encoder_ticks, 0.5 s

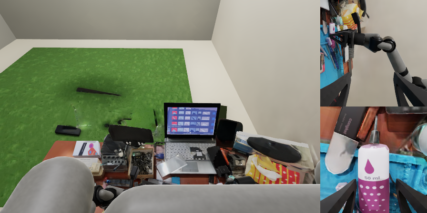R joints 28 24 -3 -97 4 53 -6, 289 -249 25, 16 1 -99, 13 -99 1, 52. L joints 32 32 0 -100 41 58 -72, 257 61 197, 18 -98 0, 0 0 100, 57. Torso joints 433. Base. Camera 64 60 864, 70 0 -72, 0 -100 0
2367,2316,2009,949,2096,2646,1975,52,2416,2411,2049,912,2514,2704,1229,57,433,0,0,2048

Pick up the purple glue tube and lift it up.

2362,2311,2008,963,2093,2634,1973,32,2416,2411,2049,912,2514,2704,1229,57,433,0,0,2048
